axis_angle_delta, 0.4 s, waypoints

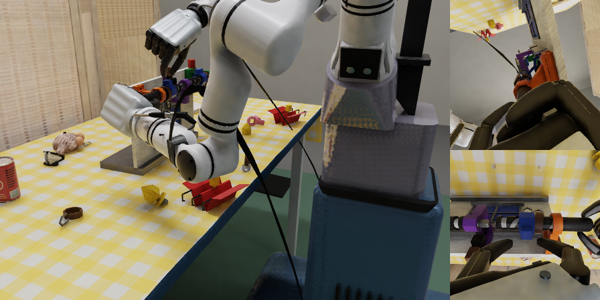R 423 95 236, 28 0 -96, -2 100 -1, 31, tips -7 73 133, -6 127 140, -14 89 85, -32 88 81, -51 93 79. L 422 184 196, 4 -100 -1, 95 4 30, 22, tips 13 73 133, 16 119 139, 20 86 84, 37 87 77, 55 94 72. Camera -49 878 391, 36 -86 -35, -92 -39 0

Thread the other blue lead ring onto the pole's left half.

right position: -0.5 0.0 1.7; rotation: -0.79 -0.56 0.24 0.3; gripper: 3.9; thumb: 0.0 0.0 0.0; index: 0.0 0.0 0.0; middle: 0.0 0.0 0.0; little: 0.0 0.0 0.0
left position: -0.3 -0.3 0.0; rotation: -0.05 -0.14 -0.99 0.8; gripper: 0.0; thumb: 0.0 0.0 0.0; index: 0.0 0.0 0.0; little: 0.0 0.0 0.0
